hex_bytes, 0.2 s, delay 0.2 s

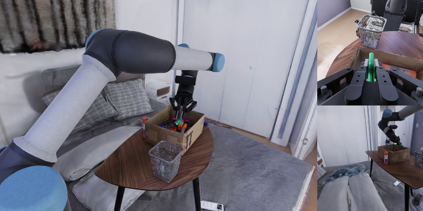R 97 397 765, -25 60 -76, -95 -2 30, 10. Camera 544, 0 42 91, 100 -1 0

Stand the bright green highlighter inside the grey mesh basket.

9557A987375D61E721FFB
